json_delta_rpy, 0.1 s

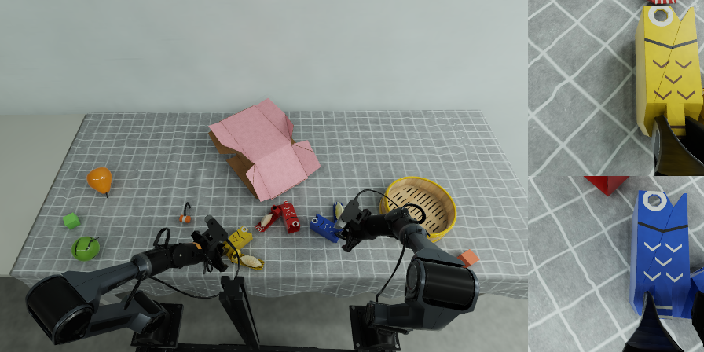R 256 -226 51, 33 47 -82, 84 -55 2, 28. L 192 132 46, 37 -41 -83, -73 -68 1, 12. Camera -154 -21 939, 57 3 -82, 2 -100 -2

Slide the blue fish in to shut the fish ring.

{"right": {"position": {"x": 0.2, "y": 0.5, "z": -0.3}, "rotation": {"roll": 0.0, "pitch": 0.0, "yaw": -0.2}, "grip": 0.27}, "left": {"grip": 0.00}}
